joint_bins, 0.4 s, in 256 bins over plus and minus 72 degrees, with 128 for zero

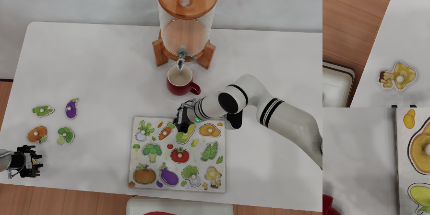R joints 59 110 -143 -48 83 47 136, 350 11 16, 5 39 -92, -99 13 0, 0. L joints -13 -58 139 68 -107 -48 -89, 221 444 44, 6 -18 -98, 96 28 0, 22. Camera 156 18 836, 28 5 -96, 0 -100 -5

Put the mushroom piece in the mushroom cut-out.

128 128 128 128 128 128 128 0 128 128 128 128 128 128 128 96
